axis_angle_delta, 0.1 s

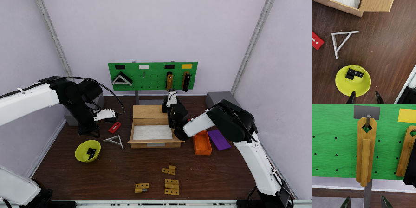R 496 -83 178, 99 3 15, 2 -100 6, 39. L 228 243 189, 8 -17 -98, -95 -32 -2, 24. Camera -162 2 664, 77 0 -63, 0 -100 0

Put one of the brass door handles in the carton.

right position: 0.3 0.0 2.9; rotation: 0.56 -0.83 0.09 5.3; gripper: 3.7
left position: 0.0 0.0 0.0; rotation: -0.23 -0.70 0.67 0.1; gripper: 2.4
